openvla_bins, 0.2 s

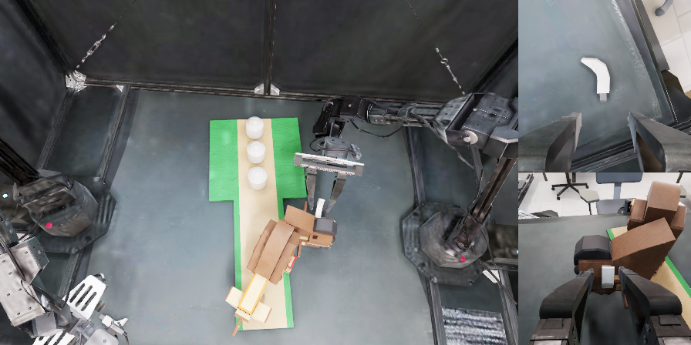R 135 75 773, -18 98 -8, -98 -17 6, 27. L -350 304 728, -1 44 90, -51 77 -38, 42. Camera 867, 1 -44 -90

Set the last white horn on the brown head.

128 126 129 128 128 129 115 128 128 128 128 128 128 173
